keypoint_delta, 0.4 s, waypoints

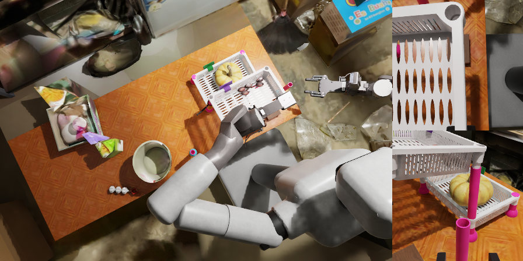R 465 1093 288, -96 26 12, 13 0 99, 44. L 243 1017 149, 38 91 18, 46 -2 -89, 12. Camera 1258, 0 100 9, 100 0 0

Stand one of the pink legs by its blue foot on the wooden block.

R500500500500501495501501504 L501508495492501514502500493
